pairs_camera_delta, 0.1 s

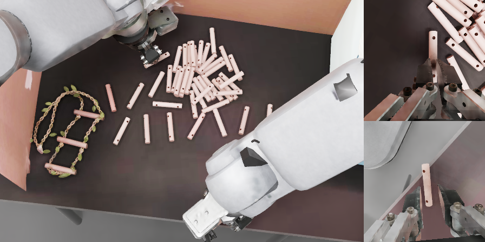R 78 178 987, -1 34 94, -65 -72 25, 23. L -58 -127 1093, 18 21 96, 58 77 -28, 8. Camera 1014, 0 -34 -94

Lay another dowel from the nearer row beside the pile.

R: position x=+1 y=+4 z=+7 rotation rx=-0.2 ry=+0.1 rz=+0.2 grip=+1 | L: position x=+4 y=-1 z=+6 rotation rx=+0.0 ry=+0.1 rz=+0.2 grip=-8
